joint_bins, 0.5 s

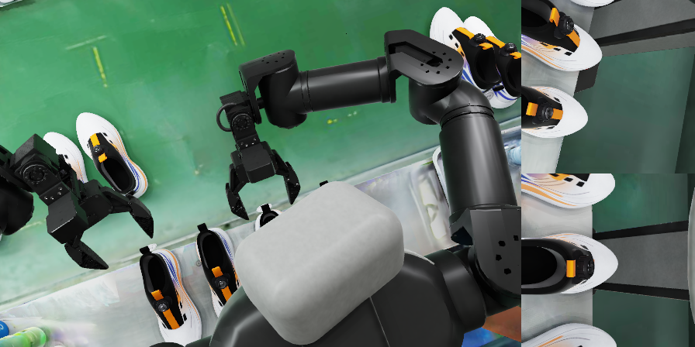R joints -76 -22 100 -92 -27 -22 92, 190 5 181, -74 0 -68, 0 100 0, 92. L joints -124 70 -143 -107 40 -46 -99, 200 280 283, -70 -18 -69, -26 97 1, 92. Camera 143 44 1113, 14 -5 -99, -34 -94 0

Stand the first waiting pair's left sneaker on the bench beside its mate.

120 130 132 132 120 124 129 255 128 128 128 128 128 128 128 254
